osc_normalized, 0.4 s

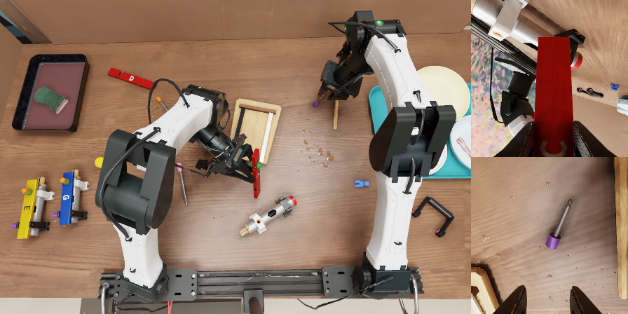R 490 -206 77, 2 25 -97, -39 -89 -24, 30. L 249 9 117, -52 -68 -52, 85 -40 -33, 26. Camera 63 38 795, 33 2 -95, -2 -100 -3

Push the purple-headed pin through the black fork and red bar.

[-0.003, 0.003, 0.001, -0.001, -0.009, -0.008, 0.36, 0.000, 0.000, 0.000, 0.000, 0.000, 0.000, 1.00]
